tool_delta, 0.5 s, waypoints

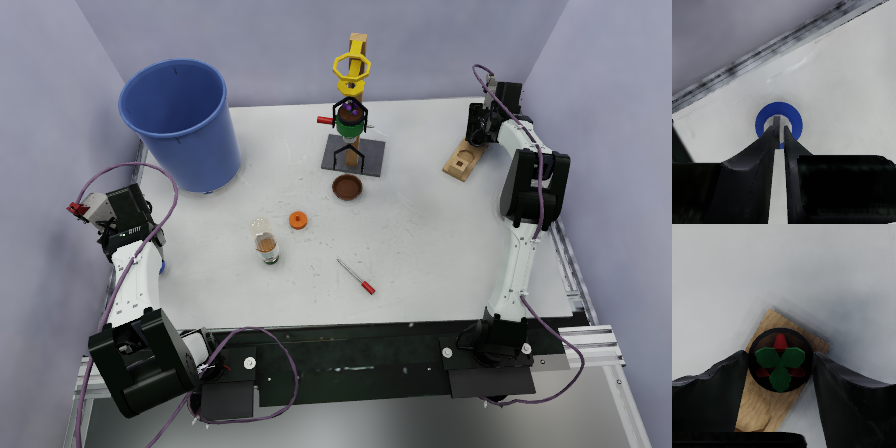R 410 921 783, 4 71 70, 100 0 -6, 57. L -460 830 383, -68 66 32, 44 2 90, 6. Camera 957, 0 88 47, 100 0 0

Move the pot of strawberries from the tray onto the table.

R500500500500500500459 L512500491500503499494
